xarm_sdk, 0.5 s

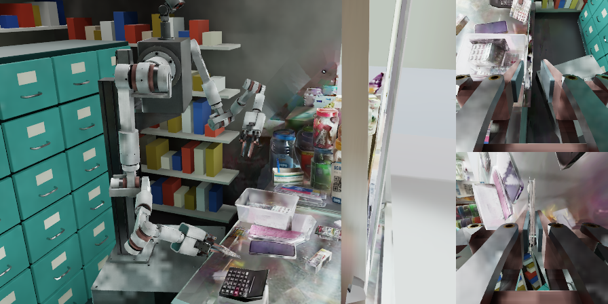R 298 -520 54, 56 59 -58, -40 -42 -82, 7. L 387 -79 231, -21 -64 -74, -95 31 0, 23. Base. Camera 385 -1649 811, -4 94 -34, 100 5 0
right.set_servo_cartesian([297.6, -520.1, 53.9, -125.4, 0.0, -43.6])
right.set_gripper_position(79)
left.set_servo_cartesian([387.4, -78.7, 231.1, 179.8, -42.2, -107.9])
left.set_gripper_position(249)
base.move(0.0, 0.0, 0.0)

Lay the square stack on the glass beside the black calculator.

right.set_servo_cartesian([294.9, -518.8, 48.7, -125.1, -0.1, -43.3])
right.set_gripper_position(325)
left.set_servo_cartesian([387.4, -78.8, 231.3, 179.8, -42.2, -107.9])
left.set_gripper_position(262)
